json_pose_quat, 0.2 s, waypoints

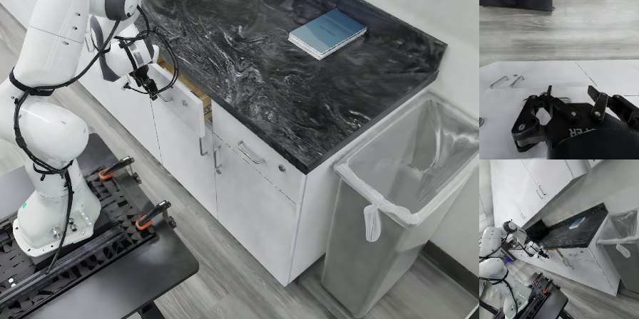R 447 385 -152, 17 2 -99, -3 100 1, 87. Camera -106 -845 1008, 40 51 -76, 79 -62 0
{"arm": {"position": [0.447, 0.385, -0.152], "rotation": [0.085, -0.014, 0.996, 0.009], "gripper": 0.087}}

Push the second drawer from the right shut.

{"arm": {"position": [0.484, 0.387, -0.157], "rotation": [0.088, -0.024, 0.996, 0.000]}}
